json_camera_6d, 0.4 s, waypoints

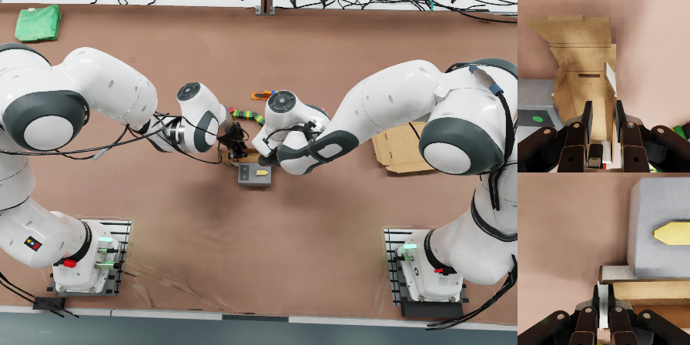R 68 -54 1158, 4 35 94, -100 -2 4, 10. L -51 -73 1157, 36 39 85, 5 -92 40, 26. Camera 1094, -1 -35 -94
{"right": {"position": [0.068, -0.054, 1.158], "rotation": [-0.034, 0.938, -0.345, -0.999, -0.020, 0.045], "gripper": 0.010}, "left": {"position": [-0.051, -0.073, 1.157], "rotation": [-0.930, 0.104, 0.352, 0.048, -0.917, 0.397], "gripper": 0.026}}

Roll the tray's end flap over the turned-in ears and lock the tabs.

{"right": {"position": [0.068, -0.052, 1.160], "rotation": [-0.031, 0.937, -0.349, -0.999, -0.018, 0.041], "gripper": 0.000}, "left": {"position": [-0.066, -0.087, 1.116], "rotation": [-0.944, 0.095, 0.315, 0.033, -0.926, 0.377], "gripper": 0.026}}
